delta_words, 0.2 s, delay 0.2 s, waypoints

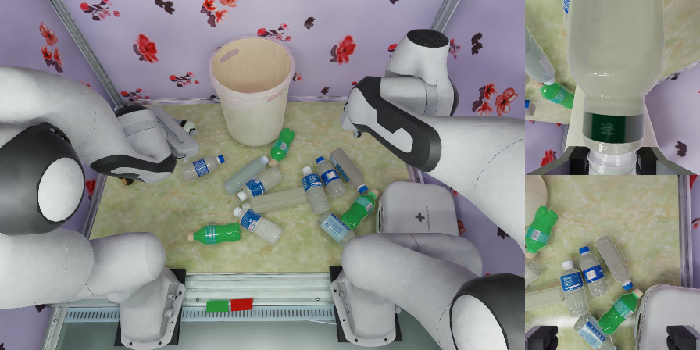R 283 619 464, 0 100 2, 100 0 -1, 78. L -240 712 563, 58 52 63, -69 -8 72, 31. Camera 938, -1 87 48, 100 2 0

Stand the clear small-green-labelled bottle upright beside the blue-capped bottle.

R open 1 L left 21 down 9 away 49 tipaway 10 ccw 7 tipright 11 close 3
